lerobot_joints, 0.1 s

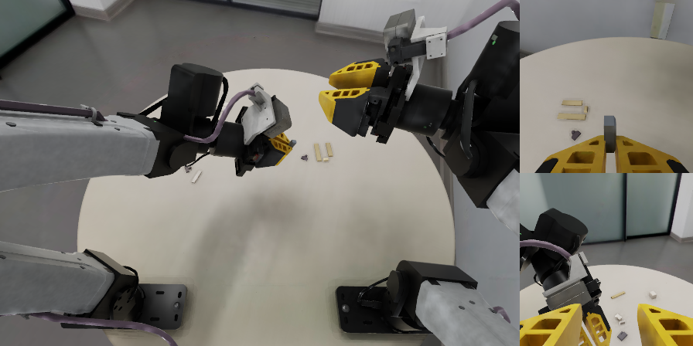R joints -5 49 32 2 -68 -12, 245 -97 277, 44 89 -9, 89 -44 -4, 36. L joints -29 81 34 12 45 30, 249 -42 141, 16 -90 -41, -99 -15 -6, 4. Camera -45 -5 527, 53 2 -85, 1 -100 -1
{"right_j1.pos": -5.4, "right_j2.pos": 49.5, "right_j3.pos": 31.7, "right_j4.pos": 2.3, "right_j5.pos": -68.3, "right_j6.pos": -12.0, "right_grip.pos": 38, "left_j1.pos": -29.3, "left_j2.pos": 81.5, "left_j3.pos": 34.3, "left_j4.pos": 12.2, "left_j5.pos": 45.3, "left_j6.pos": 30.1, "left_grip.pos": 4}

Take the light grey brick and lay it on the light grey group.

{"right_j1.pos": 2.0, "right_j2.pos": 57.5, "right_j3.pos": 26.7, "right_j4.pos": 20.0, "right_j5.pos": -75.0, "right_j6.pos": -6.2, "right_grip.pos": 37, "left_j1.pos": -21.7, "left_j2.pos": 75.7, "left_j3.pos": 27.9, "left_j4.pos": 25.7, "left_j5.pos": 60.4, "left_j6.pos": 18.6, "left_grip.pos": 0}
